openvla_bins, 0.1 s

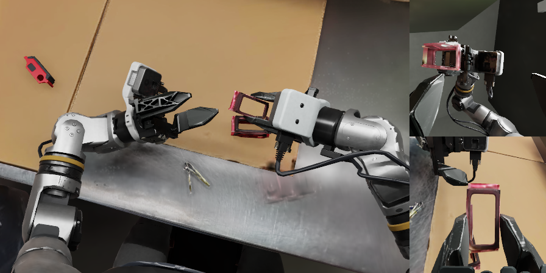R 73 -42 615, -77 -26 58, 30 -95 -3, 28. L -9 -43 594, 88 -23 -40, -45 -19 -87, 79. Camera 721, 0 -23 -97

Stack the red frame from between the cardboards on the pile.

128 129 131 121 136 122 48 127 127 127 128 127 128 251
